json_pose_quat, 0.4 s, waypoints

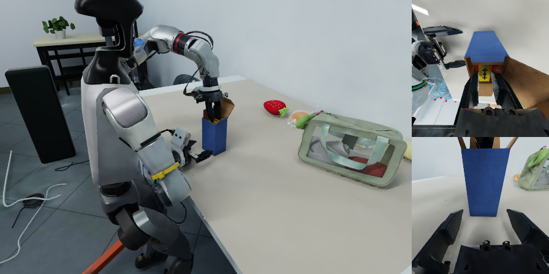R 239 -6 37, 96 28 -6, 28 -96 1, 81. L 295 9 125, 5 -22 -97, 97 24 -1, 20. Camera -60 -638 483, 38 77 -50, 90 -45 0
{"right": {"position": [0.239, -0.006, 0.037], "rotation": [0.096, -0.719, -0.106, -0.680], "gripper": 0.081}, "left": {"position": [0.295, 0.009, 0.125], "rotation": [0.089, 0.613, 0.782, -0.074], "gripper": 0.020}}

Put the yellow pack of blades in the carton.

{"right": {"gripper": 0.082}, "left": {"position": [0.295, 0.009, 0.119], "rotation": [0.085, 0.614, 0.782, -0.073], "gripper": 0.032}}
